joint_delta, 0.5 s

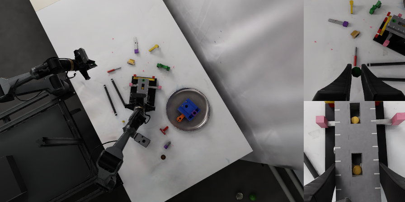R joints 34 114 -72 25 30 -41, 362 -6 77, 27 41 -87, 83 -56 -1, 64. L joints -1 47 -34 -5 41 5, 232 275 207, 66 -5 -75, -8 -100 0, 15. Camera 310 -223 1442, 8 14 -99, 88 -48 0

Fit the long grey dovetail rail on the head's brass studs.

R498497497503508491531 L500500500500500500486
